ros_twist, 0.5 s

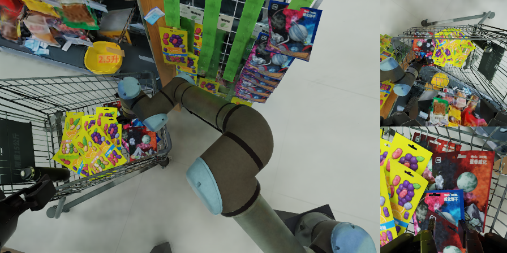R 628 191 594, -3 16 -99, 20 -97 -16, 36. L 371 362 1172, 49 -2 -87, 0 100 -2, 88. Camera 253 59 1717, 24 -8 -97, -31 -95 0

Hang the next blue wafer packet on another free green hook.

right_twist: {linear: {x: 0.013, y: -0.013, z: -0.038}, angular: {x: 0.06, y: 0.01, z: 0.05}}
right_gripper: {position: 0.036}
left_twist: {linear: {x: 0.000, y: 0.000, z: 0.000}, angular: {x: 0.00, y: 0.00, z: 0.00}}
left_gripper: {position: 0.088}
